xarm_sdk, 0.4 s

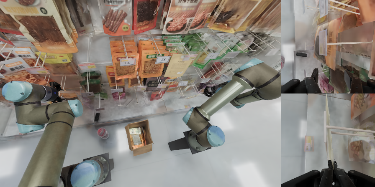R 426 -779 278, 27 18 -95, 96 -6 26, 2. L 459 496 653, 45 -3 -89, 89 -6 45, 54. Camera 24 160 1314, 45 -20 -87, -25 -96 9
right.set_servo_cartesian([426.0, -779.2, 278.5, 164.7, -11.1, 89.3])
right.set_gripper_position(18)
left.set_servo_cartesian([459.4, 495.9, 653.4, 153.0, 0.0, 86.0])
left.set_gripper_position(526)

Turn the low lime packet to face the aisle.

right.set_servo_cartesian([430.6, -778.8, 274.7, 164.7, -11.3, 89.2])
right.set_gripper_position(0)
left.set_servo_cartesian([459.2, 496.0, 653.2, 153.0, 0.0, 86.0])
left.set_gripper_position(527)
